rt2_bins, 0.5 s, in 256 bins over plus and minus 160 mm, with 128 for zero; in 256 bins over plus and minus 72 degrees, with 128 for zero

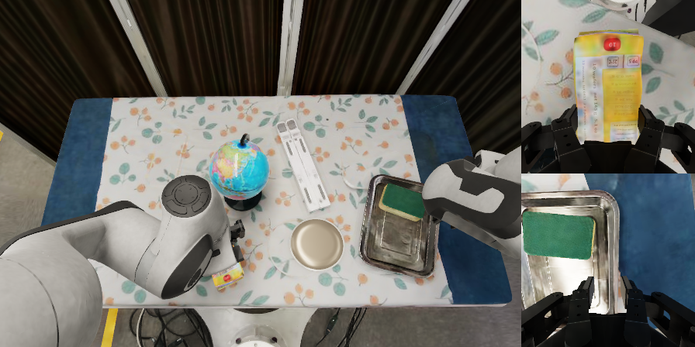R 389 -454 103, 1 0 -100, -30 -95 0, 32. L 335 74 83, 0 0 -100, -37 93 0, 62. Camera 173 -35 845, 41 1 -91, 0 -100 -1

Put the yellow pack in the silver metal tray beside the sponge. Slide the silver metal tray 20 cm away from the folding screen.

0 171 154 187 128 128 118 159 121 49 128 128 128 148 189
